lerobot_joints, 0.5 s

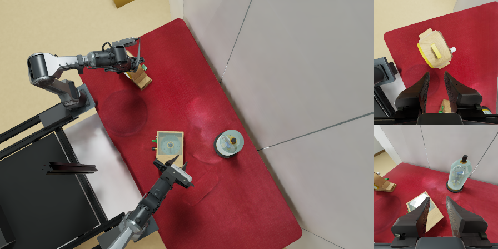R joints 26 59 -30 1 10 -2, 282 -176 235, 74 37 -57, 42 -91 -4, 36. L joints -10 86 -62 10 69 -92, 268 288 196, 5 17 -98, 97 -23 1, 34. Camera 283 -223 1397, 8 14 -99, 88 -48 0
{"right_j1.pos": 26.1, "right_j2.pos": 59.2, "right_j3.pos": -29.8, "right_j4.pos": 1.4, "right_j5.pos": 9.8, "right_j6.pos": -1.5, "right_grip.pos": 36, "left_j1.pos": -9.6, "left_j2.pos": 85.9, "left_j3.pos": -61.7, "left_j4.pos": 9.8, "left_j5.pos": 69.3, "left_j6.pos": -92.0, "left_grip.pos": 34}

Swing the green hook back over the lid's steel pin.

{"right_j1.pos": 13.6, "right_j2.pos": 44.9, "right_j3.pos": -30.4, "right_j4.pos": -1.8, "right_j5.pos": 28.8, "right_j6.pos": 2.0, "right_grip.pos": 37, "left_j1.pos": -17.2, "left_j2.pos": 85.6, "left_j3.pos": -59.2, "left_j4.pos": 9.4, "left_j5.pos": 65.4, "left_j6.pos": -84.1, "left_grip.pos": 34}
